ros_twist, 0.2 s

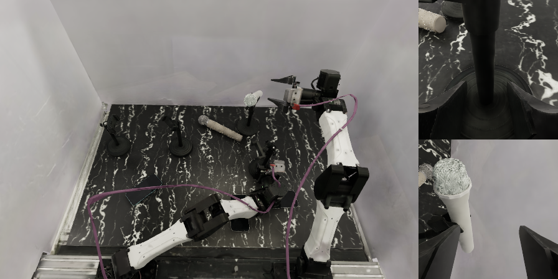R 567 -204 334, 34 93 -15, 56 -7 83, 68. L 411 -213 38, 100 -2 -5, -2 -100 -7, 45. Camera -82 36 943, 57 -1 -82, 1 -100 2

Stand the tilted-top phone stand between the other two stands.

right_twist: {linear: {x: 0.000, y: 0.000, z: 0.000}, angular: {x: 0.00, y: 0.00, z: 0.00}}
right_gripper: {position: 0.068}
left_twist: {linear: {x: 0.000, y: 0.000, z: 0.000}, angular: {x: 0.00, y: 0.00, z: 0.00}}
left_gripper: {position: 0.041}
